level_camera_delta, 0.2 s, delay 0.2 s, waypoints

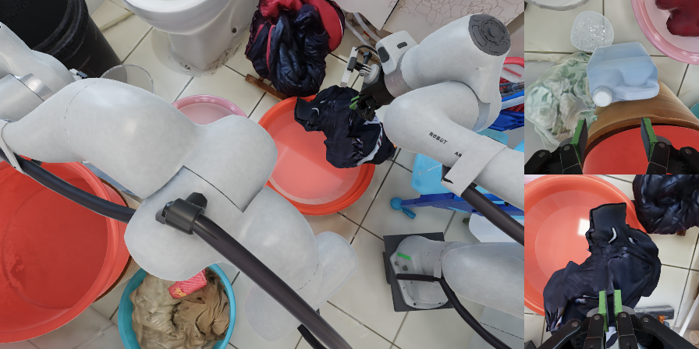R 260 655 338, -20 96 18, 30 -12 95, 10. L -483 719 264, -11 98 -15, 88 3 -48, 65. Camera 1069, 2 98 22, 100 -2 0

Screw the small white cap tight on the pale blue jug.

R497500501500500500490 L557450498511480493501
